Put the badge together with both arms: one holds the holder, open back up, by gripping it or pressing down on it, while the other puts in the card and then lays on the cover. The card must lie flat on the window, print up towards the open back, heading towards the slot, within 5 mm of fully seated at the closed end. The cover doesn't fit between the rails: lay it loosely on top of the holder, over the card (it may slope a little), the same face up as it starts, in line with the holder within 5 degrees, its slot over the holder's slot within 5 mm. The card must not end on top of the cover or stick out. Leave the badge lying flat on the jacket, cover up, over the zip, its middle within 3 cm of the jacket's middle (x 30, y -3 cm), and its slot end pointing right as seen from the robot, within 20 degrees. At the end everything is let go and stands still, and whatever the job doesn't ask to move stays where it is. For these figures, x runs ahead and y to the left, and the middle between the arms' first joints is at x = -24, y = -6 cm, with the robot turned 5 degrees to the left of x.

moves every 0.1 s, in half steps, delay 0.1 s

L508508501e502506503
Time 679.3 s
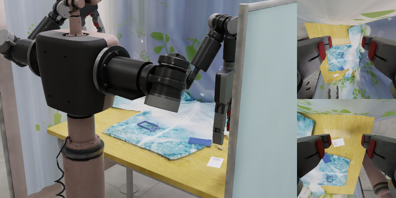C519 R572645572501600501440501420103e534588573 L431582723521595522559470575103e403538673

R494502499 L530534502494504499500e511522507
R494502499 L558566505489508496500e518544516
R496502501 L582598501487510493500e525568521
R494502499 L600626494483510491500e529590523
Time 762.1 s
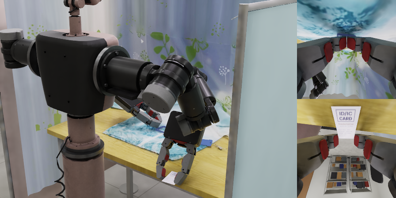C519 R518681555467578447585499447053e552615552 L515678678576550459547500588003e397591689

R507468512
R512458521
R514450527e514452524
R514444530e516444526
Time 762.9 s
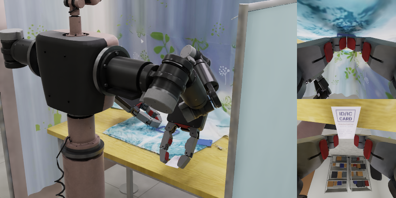C519 R522668561467579448584499446053e554604558 L515678678576550459547500588003e397591689

hold
R493502511503506500500e500502497
R479510537506520498500e498506497
R462518574510538497500e492508499
R451522608513554497500e487514500
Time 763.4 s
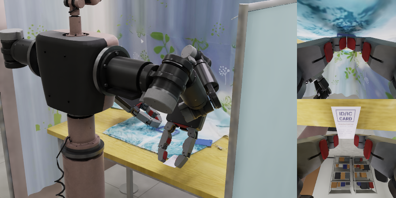C519 R518669567463580454578500437053e554605558 L515678678576550459547500588003e397591689

R449520638513568500500e483516501
R455512661512578503500e480516501
R467504677509586505500e477518500
R488496684506590511500e477520500
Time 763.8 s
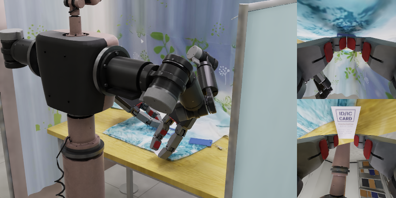C519 R508673604445583493526508404053e550609558 L515678678576550459547500588003e397591689

R510488679504590515500e476520499
R532484666502588519500e475522497
R547484646501582520500e475520497
R557486620499572518500e476516499
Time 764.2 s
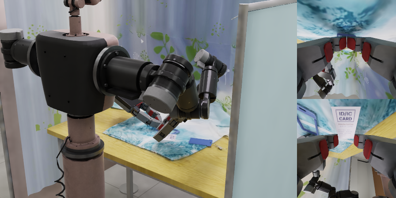C519 R513670636443577528467510406053e545612558 L515678678576550459547500588003e397591689

R555490592499558518500e480512498
R545494564500542516500e486508498
R530498535499524508500e492504499
R512500511500510503500e497502500
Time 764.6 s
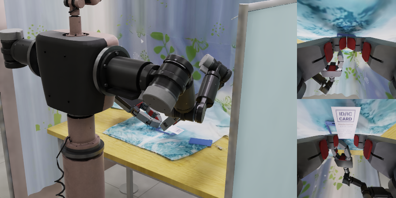C519 R523668654449570550433504426053e542615557 L515678678576550459547500588003e397591689

hold
hold
hold
hold
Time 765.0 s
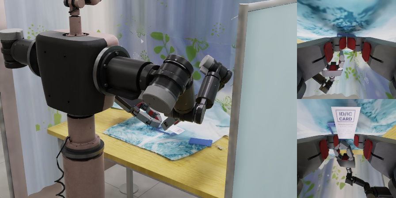C519 R524668655450570551431503428053e541615557 L515678678576550459547500588003e397591689

R499504511
R497508522
R496510524
R497508525
R497508525
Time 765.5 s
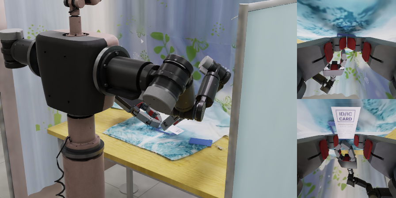C519 R524671660450570551430502429053e542612559 L515678678576550459547500588003e397591689

R496508524500498500500e516474510
R497508522e516472510
R502506512
R497504510
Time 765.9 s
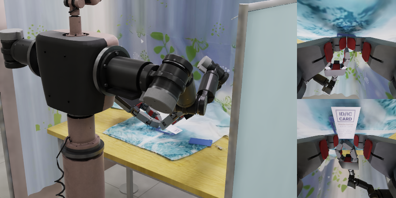C519 R523672664449570551431502428053e544609561 L515678678576550459547500588003e397591689

R493508513
R493508513
R494506512
R496504511
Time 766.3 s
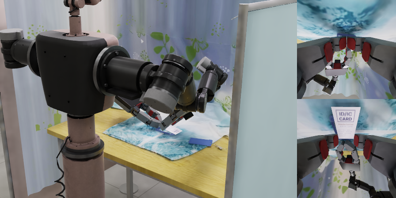C519 R522674667450570551430502428053e544607562 L515678678576550459547500588003e397591689

R495504509
R495504509
R496504508e511486504
R495502507e512486503
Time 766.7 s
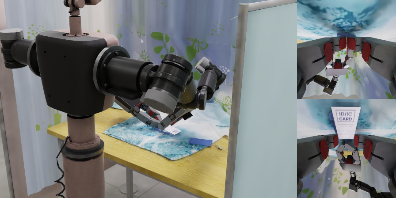C519 R520674669449569551431502428053e544605564 L515678678576550459547500588003e397591689

R498504504
R498504504e503484508
R499504506e503484508
R497502505e505482506
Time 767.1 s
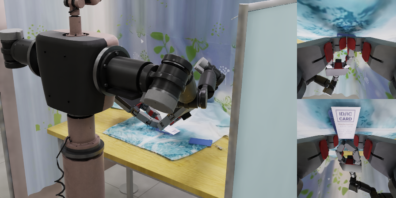C519 R520675670450570551431502428053e545604564 L515678678576550459547500588003e397591689

R498502504
R498502504e505484506
R498502504e503482508
R500502503e503484508
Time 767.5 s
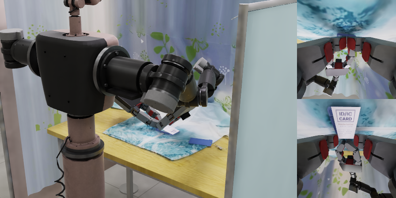C519 R519675671449570551431502428053e545602564 L515678678576550459547500588003e397591689

R498502504e505482506
R498502504e505482506
R500502503e503482508
R498502504e503480508
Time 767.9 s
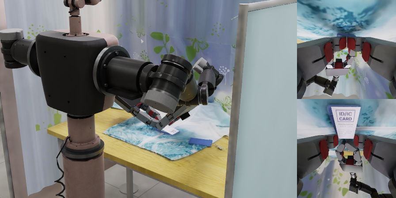C519 R519676672449570551431502428053e546601565 L515678678576550459547500588003e397591689

R498502504e503480508
R498502504e502478509
Re503480508
Re504484505
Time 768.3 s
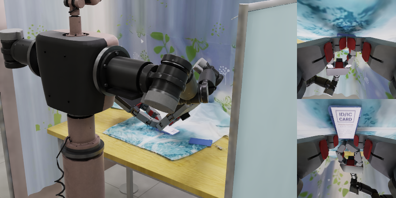C519 R519676672450570551431502428053e546600565 L515678678576550459547500588003e397591689

Re502486506
Re501486504
Re504486505
Re504486505
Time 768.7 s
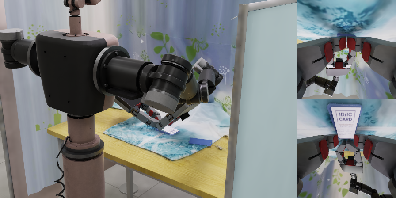C519 R519676673449570551431502428053e546599566 L515678678576550459547500588003e397591689

Re501486504
Re501486504
Re502486506
Re502486506
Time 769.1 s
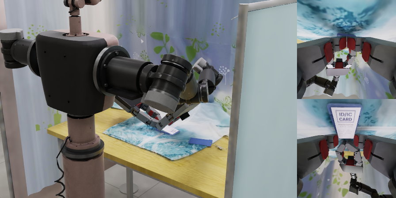C519 R519677672449570551431502428053e546598566 L515678678576550459547500588003e397591689

R500502500e503480508
R501504502501498502500e506472508
R501504502e509464511
R504502502501498502500
R502504503e505474506
R504502502
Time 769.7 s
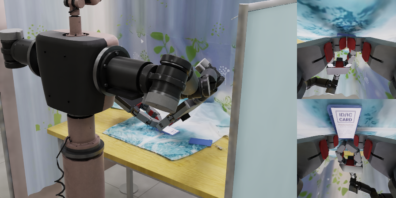C519 R519677673448568551431502427053e547594567 L515678678577550459547500588003e397591689

hold
hold
hold
hold
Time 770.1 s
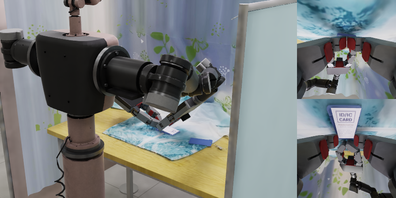C519 R519677673448568551431502427053e547592568 L515678678577550459547500588003e397591689

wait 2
R500498500
R500494500
R501496502503498500500
R502498503507496499500
hold
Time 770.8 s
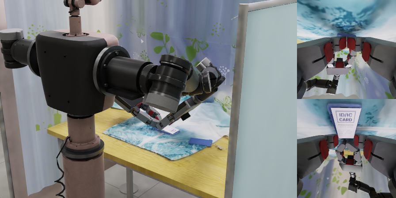C519 R519676673448568551433504426053e547591568 L515678678577550459547500588003e397591689

R503502500
hold
hold
hold
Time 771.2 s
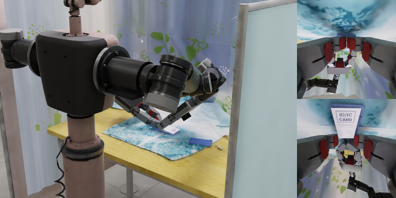C519 R520676674448567552433506426053e548592567 L515678678577550459547500588003e397591689

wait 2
R500500500500500500519
R500500500500500500519 L500502500
R500496500500500500505
R502494499
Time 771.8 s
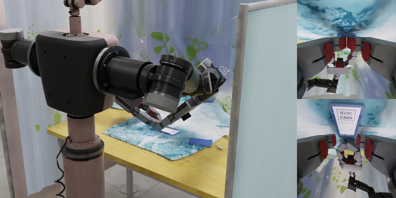C519 R520676674447567552433505426070e548592567 L515678678577550459547500588003e397592689

R507492492
R510490487
R512490486
R507494489e507552474
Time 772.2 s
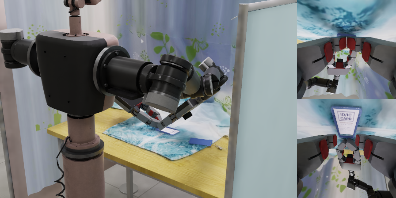C519 R521674672447567552434505425069e549594566 L515678678577550459547500588003e397592689

R507500489
R510502487
R511500488
R510500490
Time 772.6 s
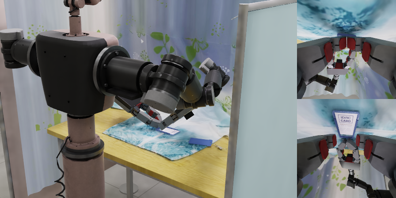C519 R523673670448567552434506426071e550602562 L515678678577550459547500588003e397592689

R507498492
R507498492
R507500492
R506500495
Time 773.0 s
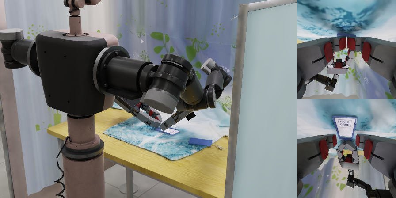C519 R524673668448567552434506425069e551603560 L515678678577550459547500588003e397592689

R503498495
R503498495
R503500495
R505500496
